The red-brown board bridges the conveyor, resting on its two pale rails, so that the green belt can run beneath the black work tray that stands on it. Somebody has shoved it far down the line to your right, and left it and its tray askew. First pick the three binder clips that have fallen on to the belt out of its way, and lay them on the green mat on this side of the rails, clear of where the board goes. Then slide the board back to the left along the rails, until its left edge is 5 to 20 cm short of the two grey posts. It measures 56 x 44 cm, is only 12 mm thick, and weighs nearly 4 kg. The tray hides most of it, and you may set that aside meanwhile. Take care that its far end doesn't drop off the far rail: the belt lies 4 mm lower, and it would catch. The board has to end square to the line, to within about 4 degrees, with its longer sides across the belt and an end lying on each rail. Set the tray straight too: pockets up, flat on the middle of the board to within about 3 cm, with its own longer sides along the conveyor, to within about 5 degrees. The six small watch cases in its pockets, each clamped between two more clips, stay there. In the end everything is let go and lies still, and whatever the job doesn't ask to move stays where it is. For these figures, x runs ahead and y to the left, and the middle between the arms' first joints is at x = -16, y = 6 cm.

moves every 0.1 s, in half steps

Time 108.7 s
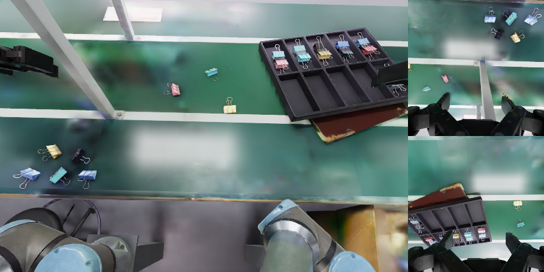C564 R600584321503587549400501504088 L417583324500588547400499502087

R488512509498500500500 L509512514498506502500
R477522517496498500500 L519524525496512502500
R452548538492498500500 L539550552492524506500
R436564551488496501500 L551566572490530506500
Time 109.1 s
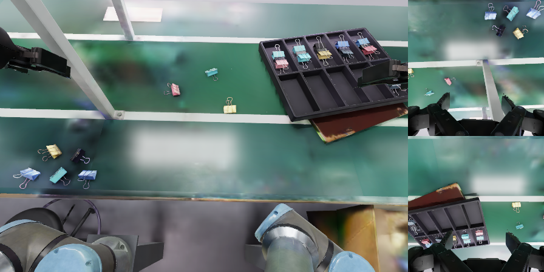C564 R595589326502589546400501502088 L421588330502589545401497512087

R419582566484496501500 L564582591488538511500
R415586568482494499500 L569586595486540511500
R409592572482496499500 L573590597486544511500
R409592570484494499500 L573590599486544511500
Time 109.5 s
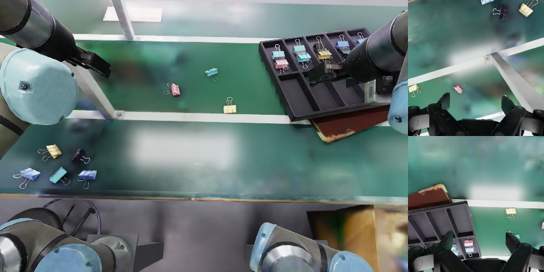C564 R581603337501593537400502499088 L432602345506593537406493534087

R409592570484496501500 L571588599486542511500
R409590570484494501500 L571588599486542511500
R409588572484496499500 L571588597486542511500
R409588572484494499500 L573590597486544511500
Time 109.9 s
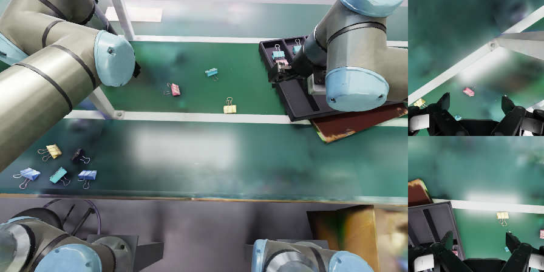C564 R562621351500596526400502495088 L447621365508596525422491562087

R409588572484496499495 L571588599486542511495
R411588570482496501495 L571588599486542511495
R411588570482496499494 L571588599486542511495
R411590570484494499500 L571590597486544511500
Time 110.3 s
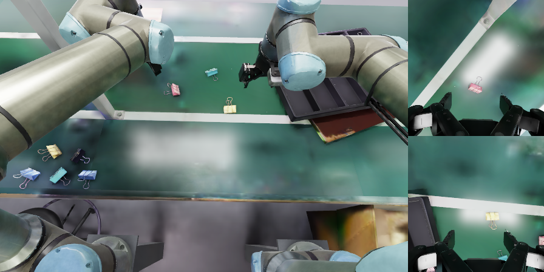C564 R546638364500599515400501492082 L460637384507599515442492581082

R415598566484494499500 L566598591484544511500
R423608560482494501500 L562606585484544511500
R448614541482496501500 L543618560486542511500
R465618526484496501500 L528622539486542511500
